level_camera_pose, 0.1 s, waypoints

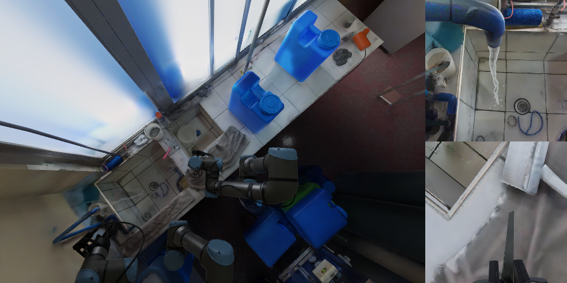R -105 1293 57, 0 100 -1, 99 0 -15, 16. L -527 952 -264, -33 88 34, 73 1 68, 88. Camera 1378, 0 98 18, 100 0 0
R474823264500600499599500485016 L368738184467588534573501568088

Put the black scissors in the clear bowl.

R471824271500600500599500485000
